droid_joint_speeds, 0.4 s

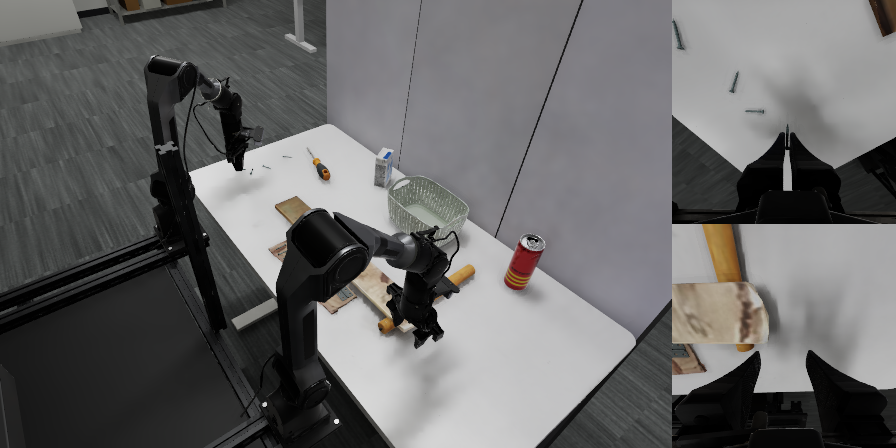R joints 0 92 -48 -1 50 0, 259 -307 72, -1 1 -100, -1 -100 -1, 56. L joints 34 98 -51 -3 46 76, 241 458 58, 0 -1 -100, -61 -79 0, 5. Camera -171 -643 840, 43 61 -67, 82 -58 1

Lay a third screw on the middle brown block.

[0.00, 0.00, 0.00, 0.00, 0.00, 0.00, 0.44, 0.00, 0.01, -0.01, 0.00, 0.00, 0.00, 1.00]
